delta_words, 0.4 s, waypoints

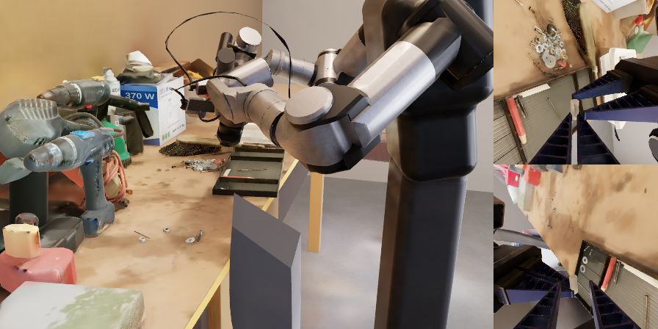R -45 334 1291, -19 56 -81, -17 79 59, 35. L -34 339 1272, -11 56 82, 24 -79 57, 8. Camera 459, 0 31 95, 100 0 0

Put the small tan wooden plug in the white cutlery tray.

R left 3 down 5 near 8 tipaway 0 close 1 L right 0 tipaway 0 close 8
